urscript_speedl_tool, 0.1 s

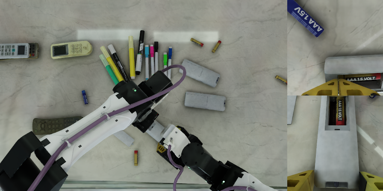R 57 833 35, -58 67 47, 63 1 77, 44. L -25 818 103, 2 100 0, 75 -1 -66, 0. Camera 847, -1 98 20, 100 1 0

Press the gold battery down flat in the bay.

speedl(in_tool([0.000, 0.000, 0.000, 0.00, 0.00, 0.00]), a=5) # right
rq_move(162) # right
speedl(in_tool([-0.001, 0.004, 0.000, 0.00, 0.00, 0.00]), a=5) # left
rq_move(255) # left
